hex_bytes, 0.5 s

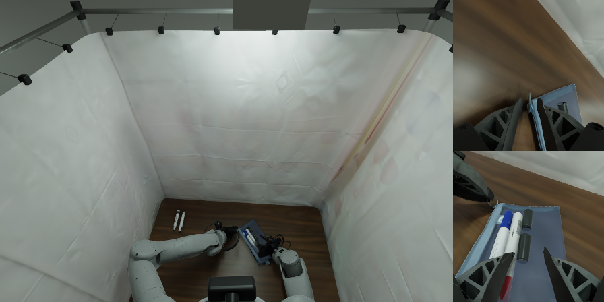R 156 1219 488, -46 57 68, 83 0 56, 40. L 22 1225 545, 46 70 55, 74 -64 19, 22. Camera 1250, -1 72 69, 100 2 0

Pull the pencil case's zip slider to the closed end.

8077FF80080080080081E80080983980780480AFFF
